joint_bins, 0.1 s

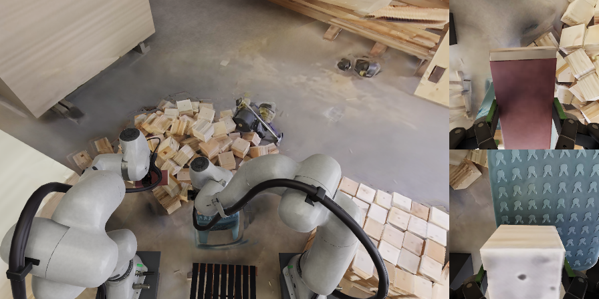R joints 50 17 6 -131 -4 147 55, 295 56 66, -1 -1 -100, 10 -99 1, 87. L joints 18 -26 -34 -159 -20 135 -93, 357 299 164, 0 0 -100, 99 11 0, 71. Camera -180 -15 1244, 54 -1 -84, 0 -100 2

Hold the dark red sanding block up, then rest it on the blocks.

128 129 128 128 128 129 128 133 128 128 128 128 128 128 128 87
